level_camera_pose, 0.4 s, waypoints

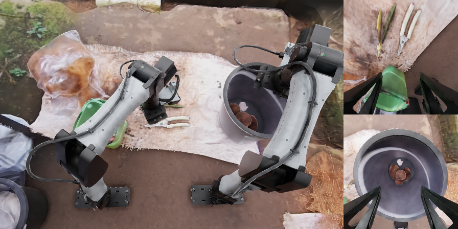R 324 560 300, 12 96 26, 92 -1 -39, 81. L -61 673 262, -4 100 1, 46 3 -89, 77. Camera 850, 2 94 35, 100 -2 0
R581640325512596526592499461081 L485668316496600501546503411077

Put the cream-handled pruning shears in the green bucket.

R581640325512596526592499461082 L506689322477597498515501401078
